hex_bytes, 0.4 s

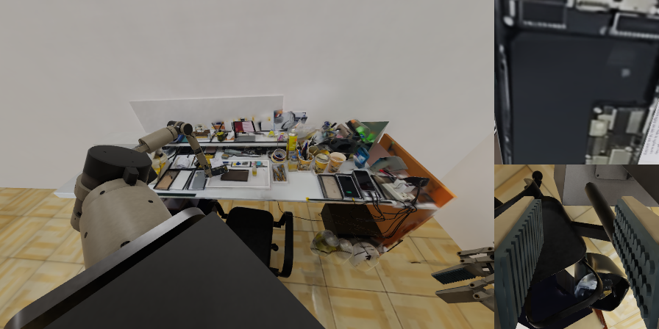R 350 391 71, -34 94 1, -60 -21 -77, 30. L -274 654 687, 11 99 6, -42 -1 91, 65. Base. Head 46 43. Camera 712, -4 66 75, 100 7 0

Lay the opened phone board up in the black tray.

8008008008008008009B24377268A38A3868C64503800800800800800
